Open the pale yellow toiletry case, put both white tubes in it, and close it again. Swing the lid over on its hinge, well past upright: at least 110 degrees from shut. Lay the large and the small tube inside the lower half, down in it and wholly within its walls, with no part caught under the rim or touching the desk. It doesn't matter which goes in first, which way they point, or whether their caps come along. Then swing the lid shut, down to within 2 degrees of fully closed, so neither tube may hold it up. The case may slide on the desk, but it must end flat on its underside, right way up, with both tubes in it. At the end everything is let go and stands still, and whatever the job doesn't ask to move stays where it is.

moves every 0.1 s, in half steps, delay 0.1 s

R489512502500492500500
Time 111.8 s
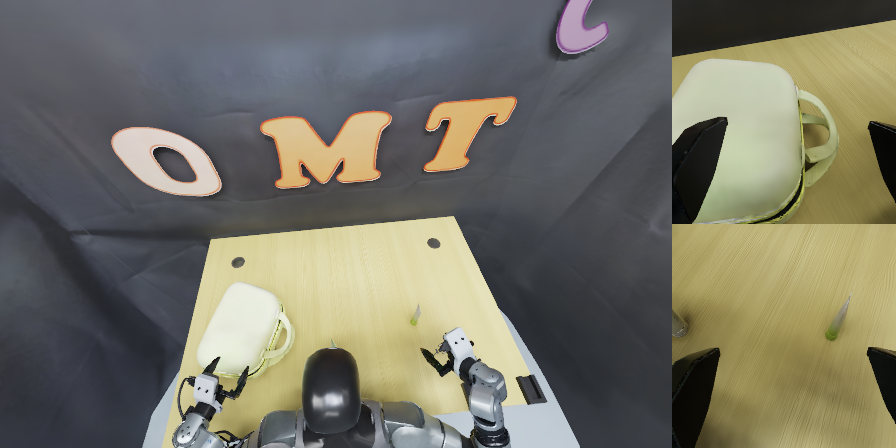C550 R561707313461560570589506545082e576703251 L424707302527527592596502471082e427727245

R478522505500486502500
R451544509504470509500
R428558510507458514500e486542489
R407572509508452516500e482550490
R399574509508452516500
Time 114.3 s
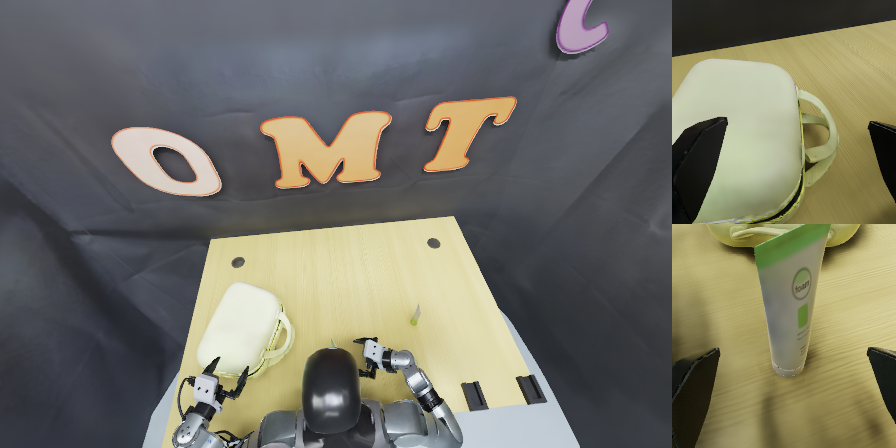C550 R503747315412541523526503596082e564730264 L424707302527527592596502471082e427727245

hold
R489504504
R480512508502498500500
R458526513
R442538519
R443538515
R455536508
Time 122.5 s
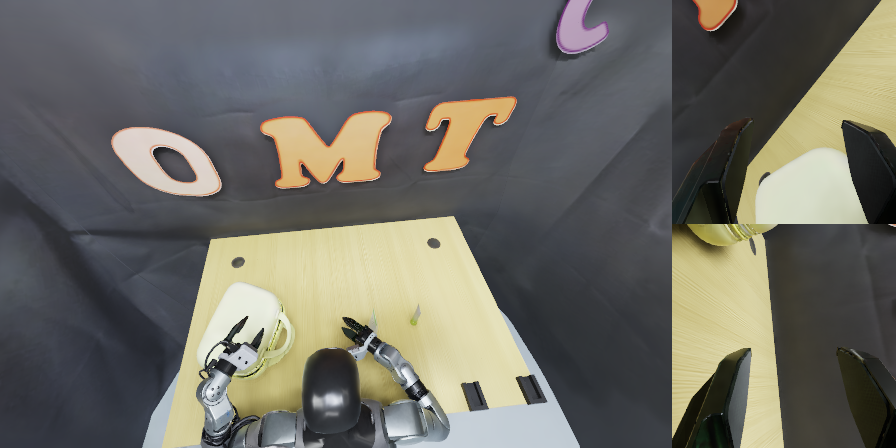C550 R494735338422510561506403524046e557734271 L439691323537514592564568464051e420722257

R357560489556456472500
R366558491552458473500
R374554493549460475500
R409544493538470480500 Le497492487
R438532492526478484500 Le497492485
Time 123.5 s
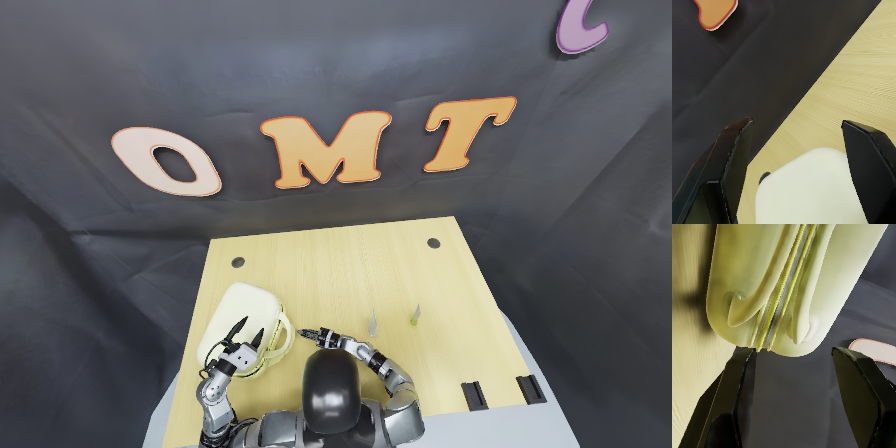C550 R460749336405508531483405472041e538734293 L439691323537514592564568464051e420721255

R492488498
R492488500
R494492499
R498496500
hold
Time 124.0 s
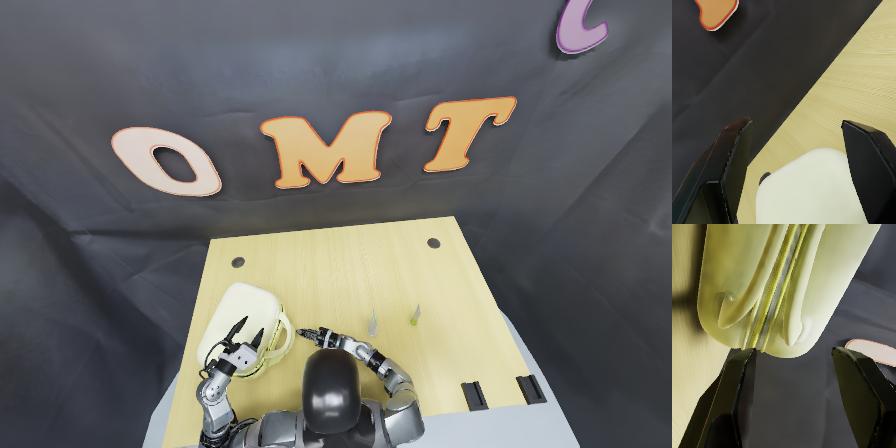C550 R459748336405507531484406471041e537734293 L439691323537514592564568464051e420721255

hold
R487500503502498500500
R476500505
R457508517502498499500
R443512526505500497500
R445514526
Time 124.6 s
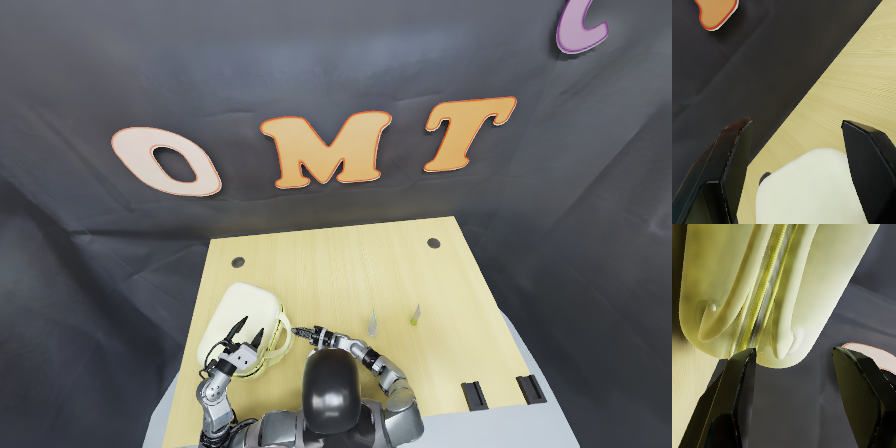C550 R452746338404504529486406469041e533732295 L439691323537514592564568464051e420721255

R460520521499504496500
R478518515497504495494
R486514509497502497494
R495510505499502498488
R497506503499500498488
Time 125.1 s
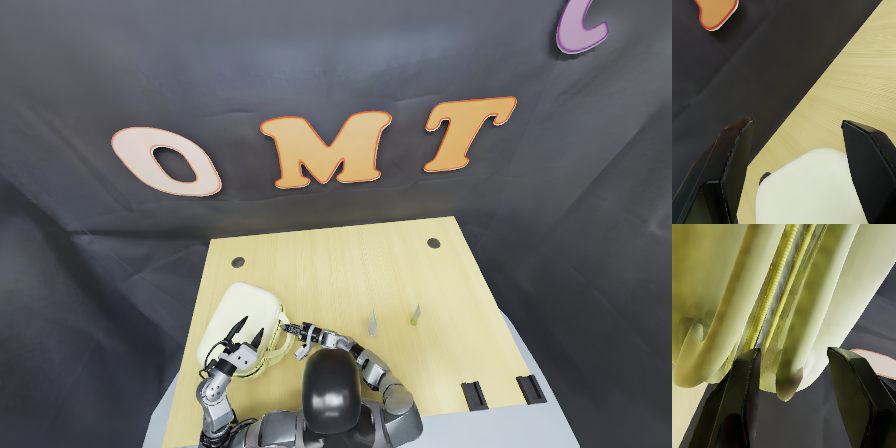C550 R444748341405506529485406469034e522729299 L439691323537514592564568464051e420721255

R501502502500500500488
R500502500500500500488
R500502500500500500488
R500504500500500500490
R498502500500500500492
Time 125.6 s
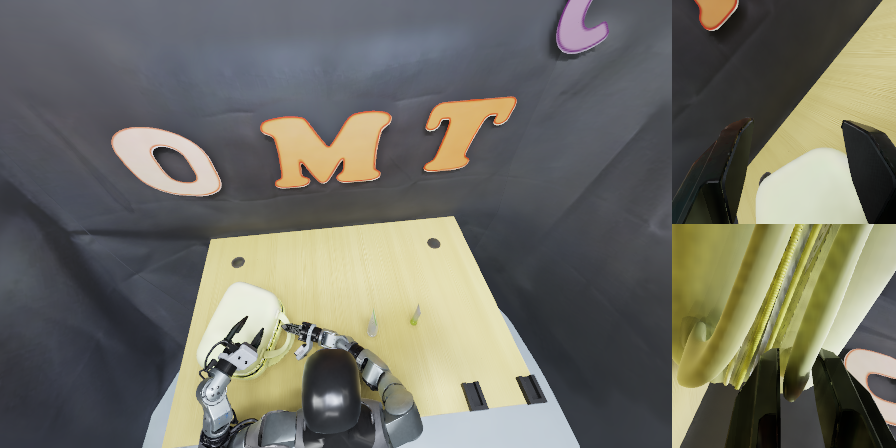C550 R444748341405506530485406469015e521728299 L439691323537514592564568464051e420721255

R498500500500500500495
R500500500500500498495
R500500500500500498504
R508494500
R518490502498500500500
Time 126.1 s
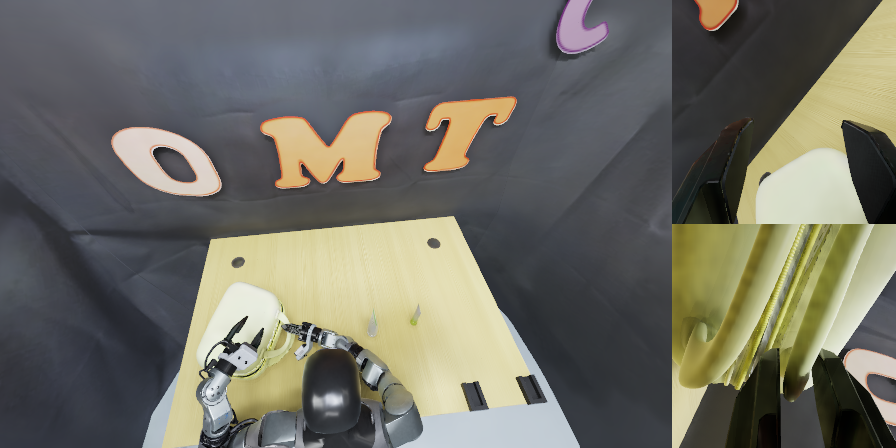C550 R444748341405506530484406468015e522728299 L439691323537514592564568464051e420721255

R538476497
R555464494494500501500
R568444491492502498500
R566426489490502498500
R564408490487502493500
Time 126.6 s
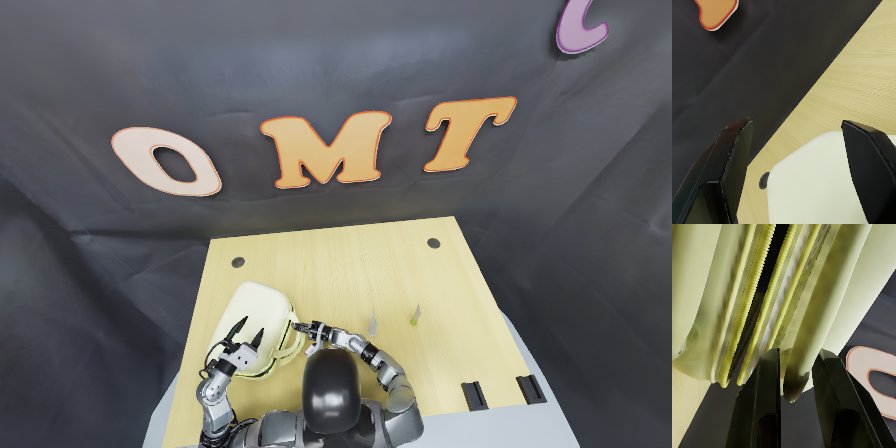C550 R455744340405512530479407471015e534730298 L439691323537514592564568464051e420721255

R561396494484504488500
R556392497483506484500
R553392500484506482500
R538394505482506479504
R526398510479508477500
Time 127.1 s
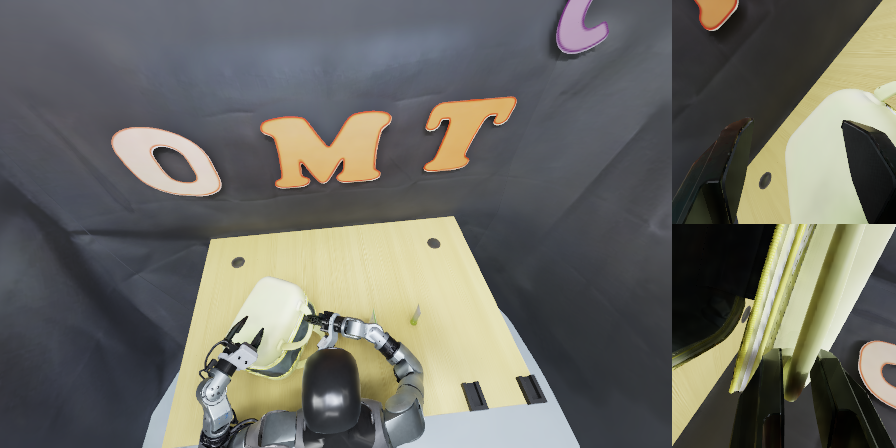C550 R467725340410531531462410481013e544724301 L439691323537514592564568464051e420721255

R498398518475510476500
R480400526473514473500
R462420532473512475500
R452440536474510480500
R451460536479508485504
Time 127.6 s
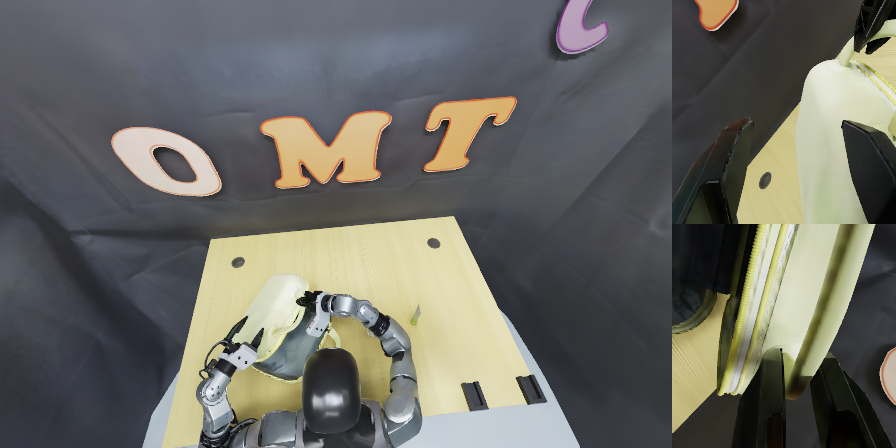C550 R463704343422555530441419496012e534705313 L439691323537514592564568464051e420721255

R452468536482508488500
R462478532488506489500
R467482527490506491500
R480488522493506494500
R490490518497506497500
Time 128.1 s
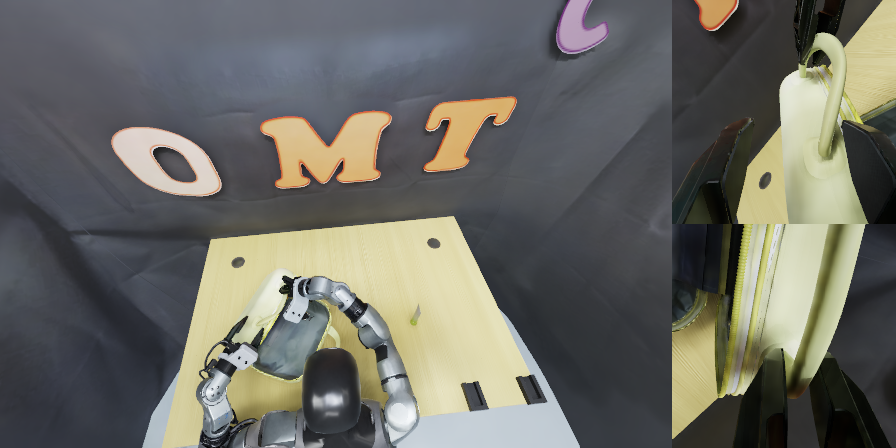C550 R451697349430566528432427505011e519689314 L439691323537514592564568464051e420721255

R499492512
R502494509
R504494507
R504494507
R504492507
R504492507
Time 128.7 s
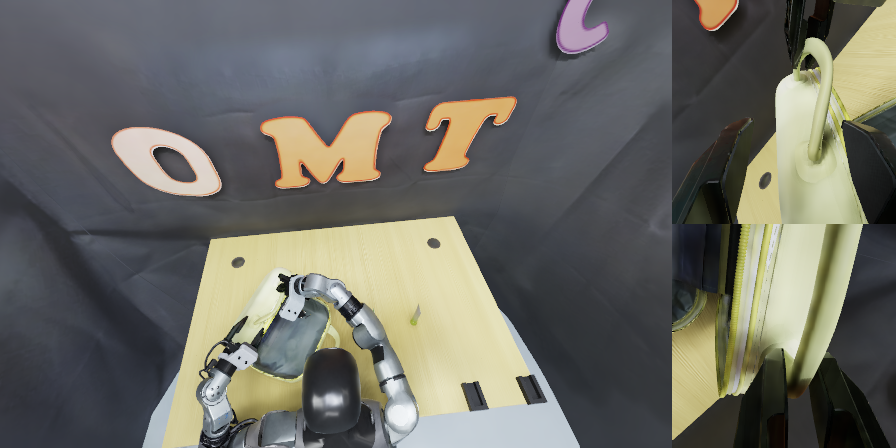C550 R450697349432567528431428506010e516685312 L439691323537514592564568464051e420721255

R504494507
R503496505500502502504
R501496502
R501496502
hold
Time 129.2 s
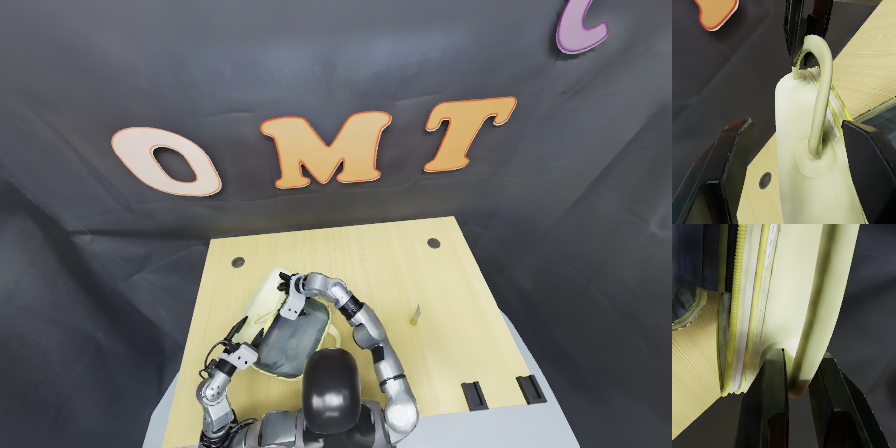C550 R450697350432567529432427507010e516685312 L439691323537514592564568464051e420721255

hold
hold
hold
L511504505500500502500
L522510509
L545520525499500504500
